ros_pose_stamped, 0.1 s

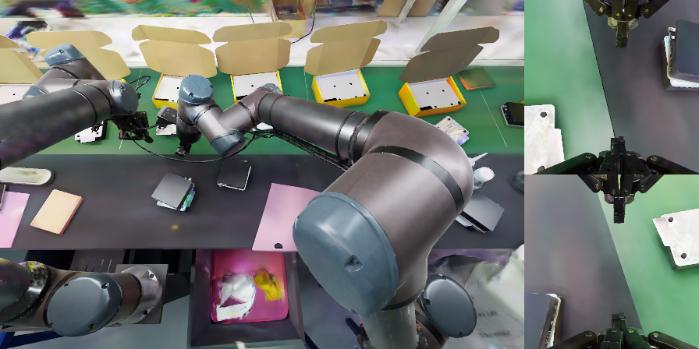R 448 271 82, 0 38 -93, 95 -28 -12, 0. L 490 411 85, -19 -26 -95, -95 28 12, 1. Camera 72 5 750, 39 0 -92, 0 -100 0
right_pose: {position: {x: 0.4479, y: 0.2710, z: 0.0821}, orientation: {x: -0.793, y: -0.577, z: -0.113, w: 0.156}}
right_gripper: {position: 0.0004}
left_pose: {position: {x: 0.4895, y: 0.4111, z: 0.0851}, orientation: {x: 0.599, y: -0.784, z: 0.047, w: 0.158}}
left_gripper: {position: 0.0006}

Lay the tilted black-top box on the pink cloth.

right_pose: {position: {x: 0.4268, y: 0.2656, z: 0.0882}, orientation: {x: -0.800, y: -0.568, z: -0.107, w: 0.160}}
right_gripper: {position: 0.0000}
left_pose: {position: {x: 0.4707, y: 0.4065, z: 0.0896}, orientation: {x: 0.592, y: -0.788, z: 0.036, w: 0.164}}
left_gripper: {position: 0.0000}
